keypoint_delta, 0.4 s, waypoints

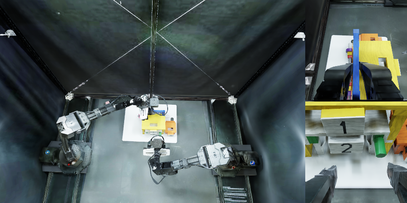R 51 1157 274, 1 53 85, 100 -2 -1, 49. L 31 1091 433, 62 79 -1, 0 0 -100, 10. Camera 1254, 2 91 42, 100 -3 0

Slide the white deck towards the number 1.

R483501524502501499493503499 L500500500500500510500500490
